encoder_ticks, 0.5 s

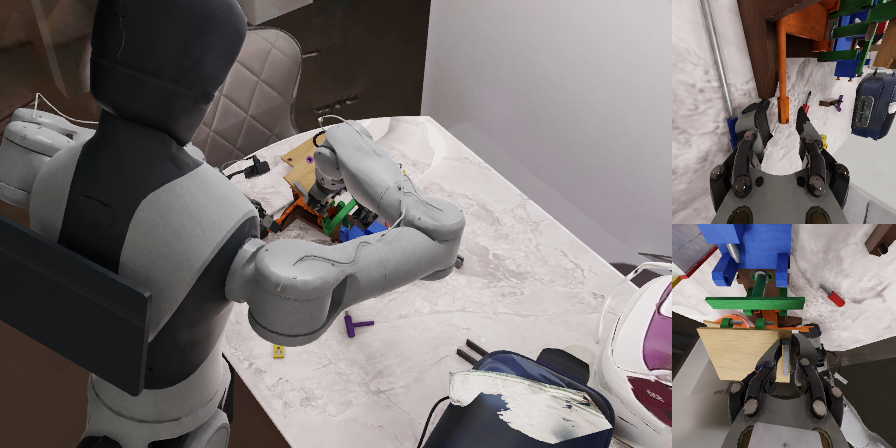R joints -7 -66 -2 -82 154 19 -56, 475 2 127, 19 33 -93, -98 15 -14, 11. L joints 35 -45 -8 -78 -21 -8 -27, 437 107 35, 26 -72 -64, -20 -69 70, 33. Camera -613 -669 1398, 60 35 -72, 50 -87 0
1973,1293,2023,1119,3798,2260,1405,11,2450,1531,1961,1161,1814,1957,1737,33

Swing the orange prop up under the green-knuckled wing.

1973,1293,2023,1119,3798,2260,1405,0,2452,1532,1961,1163,1814,1949,1740,22
